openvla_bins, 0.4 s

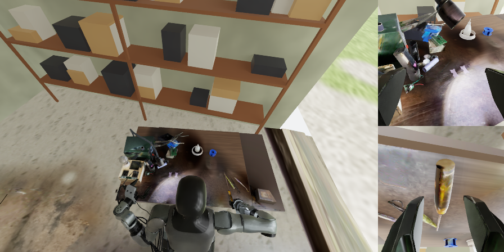R 289 495 1007, -9 23 97, -99 7 -11, 38. L -261 331 873, 43 -50 75, 90 34 -28, 82. Camera 1121, 3 -62 -78

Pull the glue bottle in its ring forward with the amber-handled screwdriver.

128 133 135 128 128 128 119 128 128 128 128 128 128 255
